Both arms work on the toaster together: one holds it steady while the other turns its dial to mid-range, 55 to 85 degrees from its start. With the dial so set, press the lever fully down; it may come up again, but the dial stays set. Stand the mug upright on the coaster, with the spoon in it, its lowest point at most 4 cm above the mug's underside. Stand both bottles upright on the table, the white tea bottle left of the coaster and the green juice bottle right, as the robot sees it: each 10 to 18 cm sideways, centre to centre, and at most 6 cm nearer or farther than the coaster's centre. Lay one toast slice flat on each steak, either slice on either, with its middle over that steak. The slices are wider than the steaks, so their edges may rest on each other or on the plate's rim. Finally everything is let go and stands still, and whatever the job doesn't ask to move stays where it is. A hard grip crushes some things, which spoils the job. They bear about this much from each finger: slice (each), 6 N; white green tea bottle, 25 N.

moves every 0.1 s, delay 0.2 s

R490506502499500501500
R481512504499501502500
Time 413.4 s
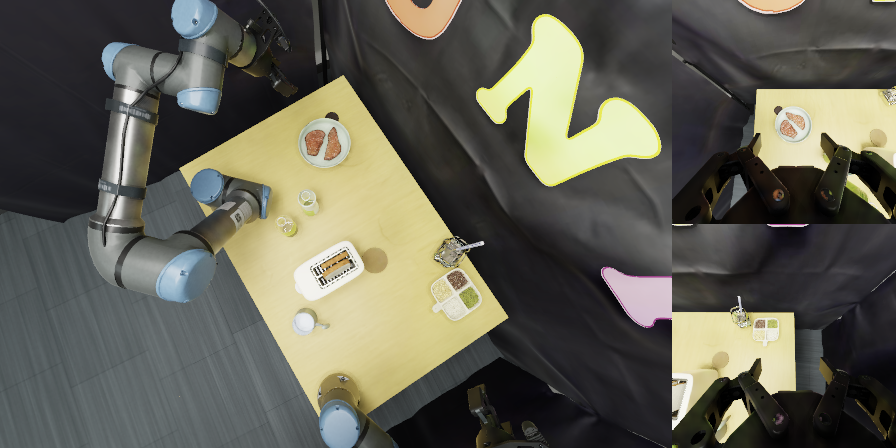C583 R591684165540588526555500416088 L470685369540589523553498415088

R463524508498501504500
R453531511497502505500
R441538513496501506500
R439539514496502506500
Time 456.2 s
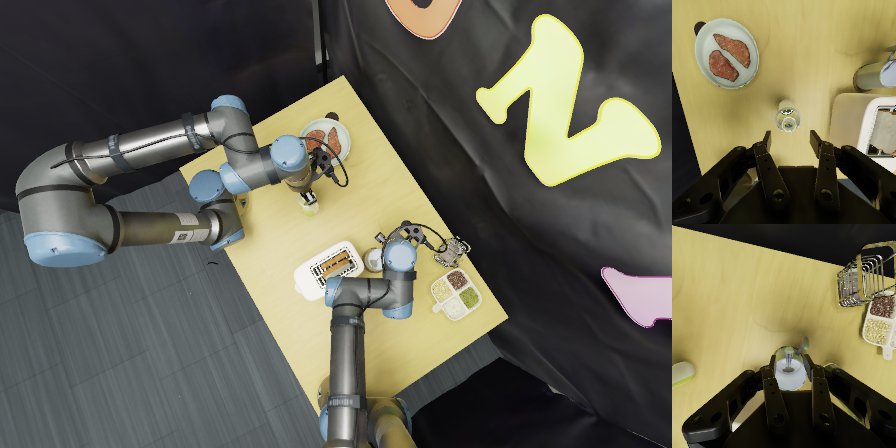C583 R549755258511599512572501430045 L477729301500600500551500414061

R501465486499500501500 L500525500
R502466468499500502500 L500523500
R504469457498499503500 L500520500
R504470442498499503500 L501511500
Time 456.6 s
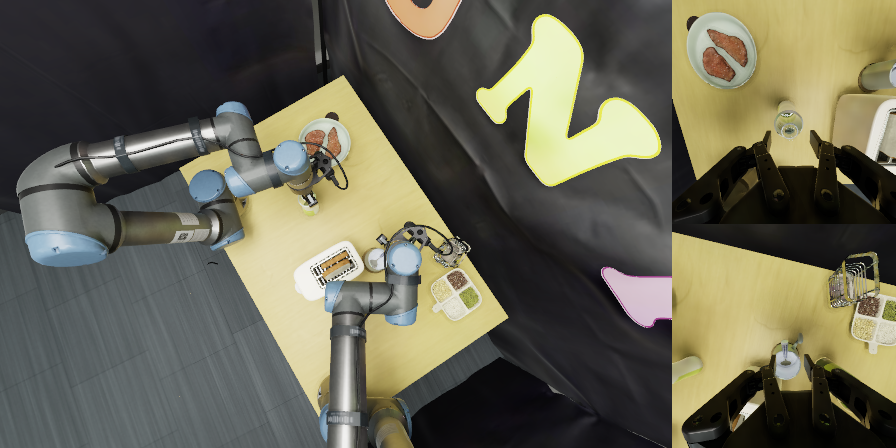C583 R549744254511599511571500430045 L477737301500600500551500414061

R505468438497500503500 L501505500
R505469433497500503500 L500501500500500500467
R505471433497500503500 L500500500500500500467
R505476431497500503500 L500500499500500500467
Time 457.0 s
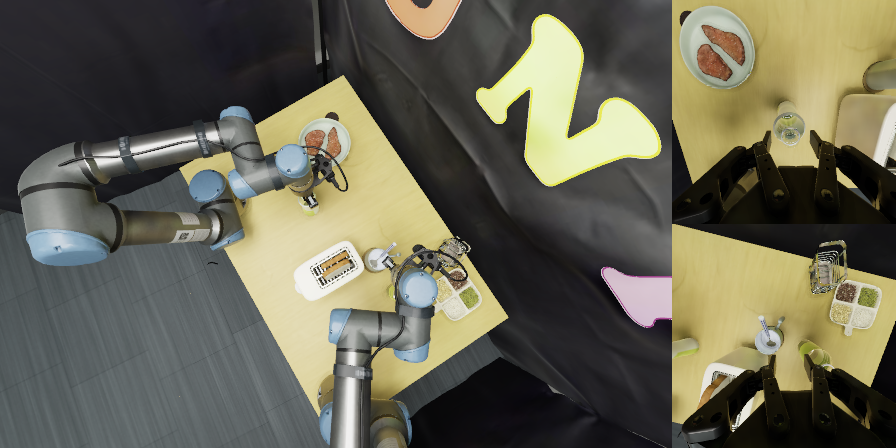C583 R550733234507599509572501430045 L477741301500600500551500414060

R505478430497500503500 L500500500500500500483
R505482428497500503500
R505485428497500503500
R504489434497500502500
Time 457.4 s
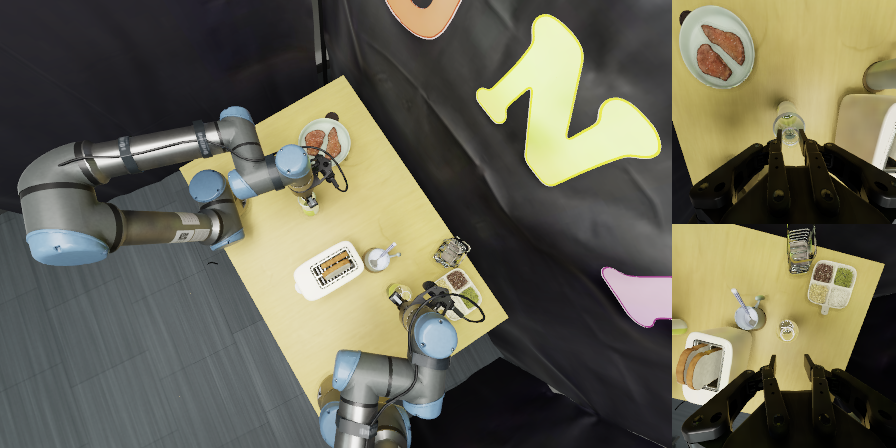C583 R552724209503600505572501430045 L477741301500600500551500414028

R504491439497500502500
R503493456
R502495468499500502500
R501498486
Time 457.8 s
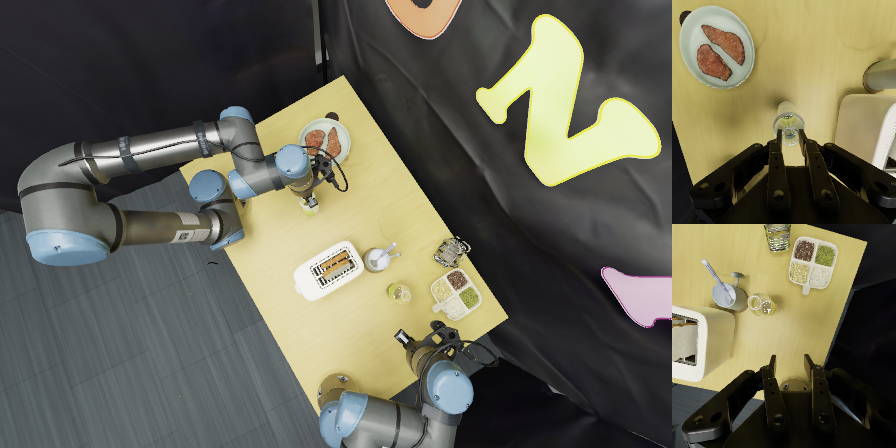C583 R553720186500600501572501430045 L477741301500600500551500414028

R500500493
hold
hold
hold
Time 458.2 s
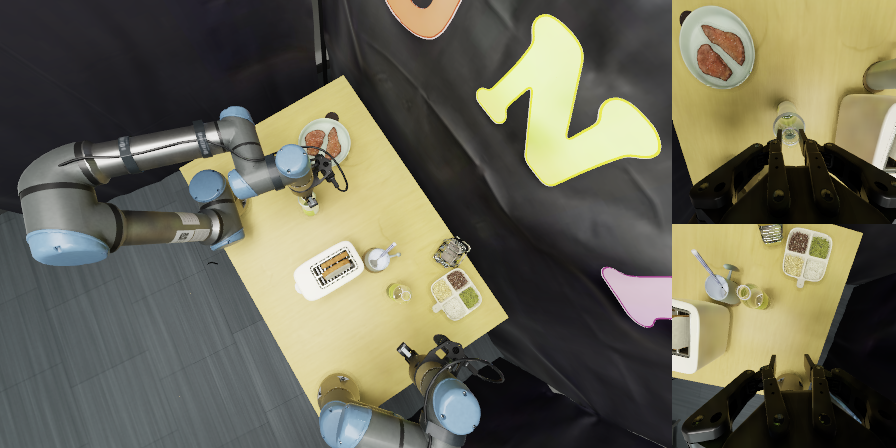C583 R554719181499600501572501430045 L477741301500600500551500414028

hold
L501489499
L501478499
L513469494
L523469489
L540480481
L548491476
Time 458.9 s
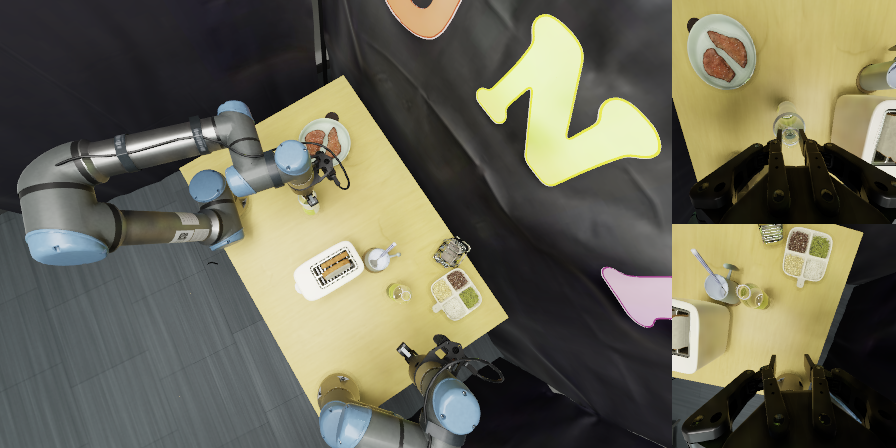C583 R553719180499600501572501430045 L479733300500600500551500414028

L559500471
L564499469
L564500470
L561500471
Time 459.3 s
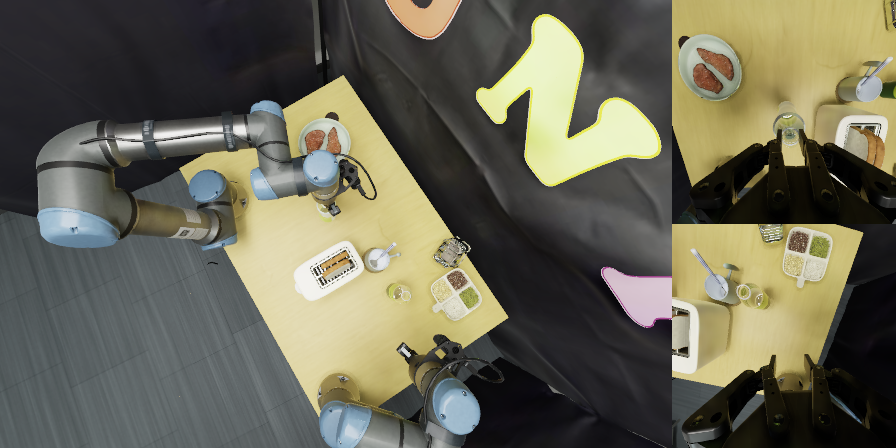C583 R553719180499600501572501430045 L497729291500600500551500414028

L549503477
L539505481
L522512489
L513517493
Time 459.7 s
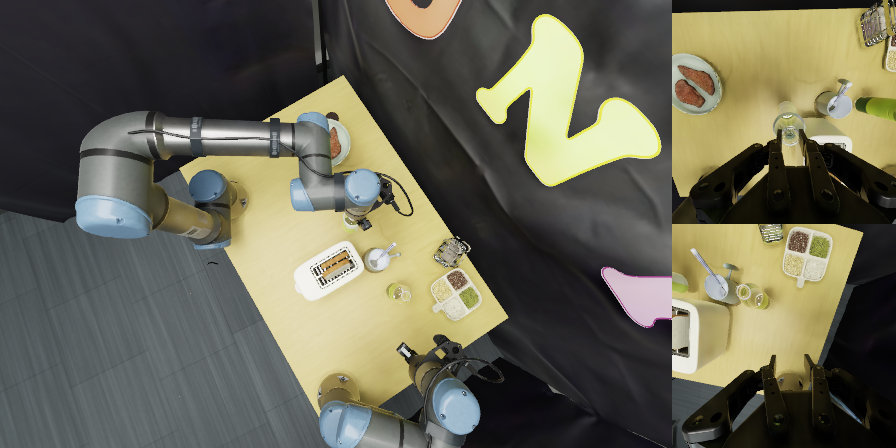C583 R553719180499600501572501430045 L517730281500600500551500414028

L504513497
L501507498
hold
hold
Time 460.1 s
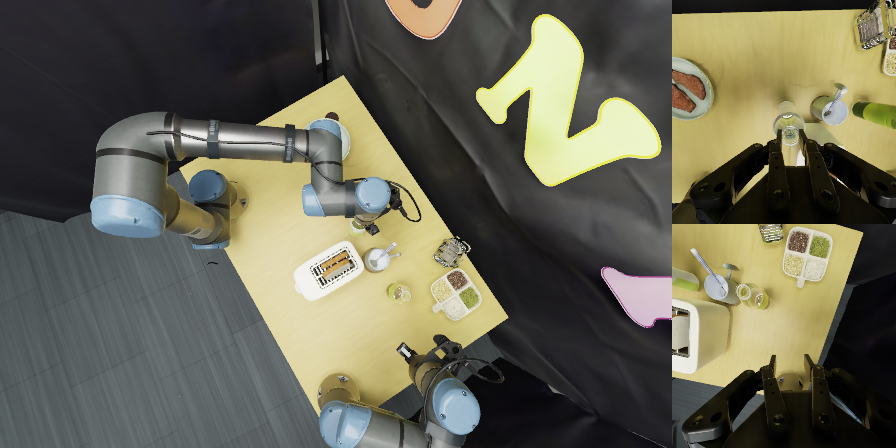C583 R553719180499600501572501430045 L522734279500600500551500414028

hold
L500508499
L500516499
L500519500
L500515500
L500508500
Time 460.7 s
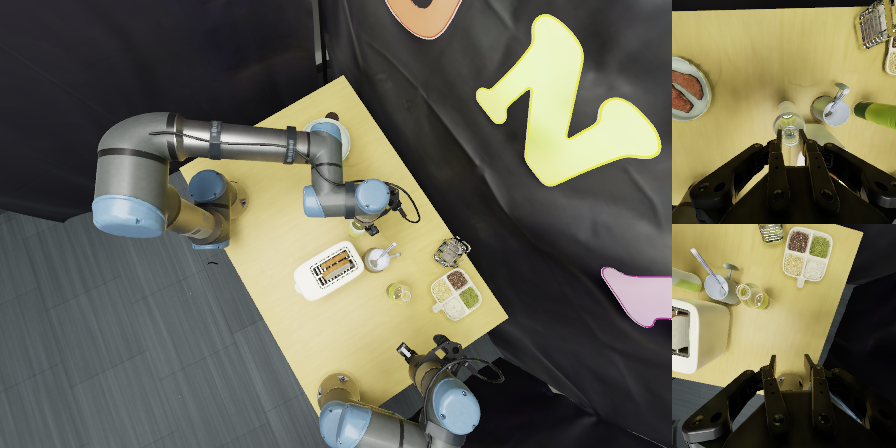C583 R553719180499600501572501430045 L522737279500600500551500414028

L500504500
L500501500500500500533
L500501500500500500533
L500500500500500500533
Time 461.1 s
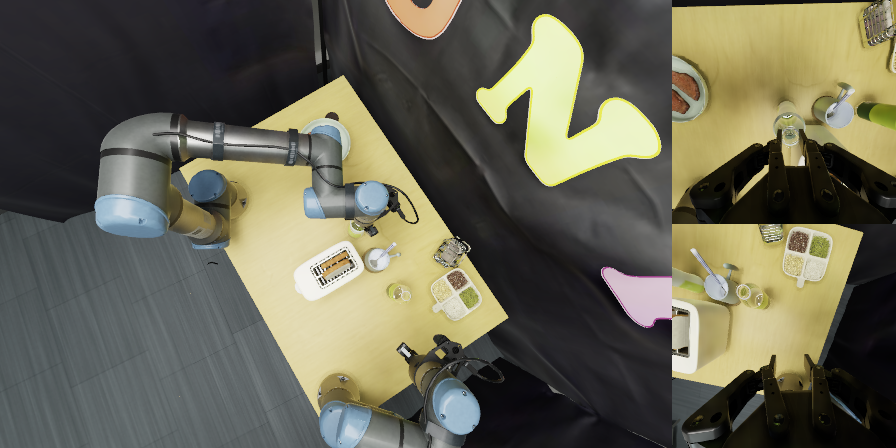C583 R553719180499600501572501430045 L522740279500600500551500414028

L500500500500500500520
L500500500500500500507
hold
hold
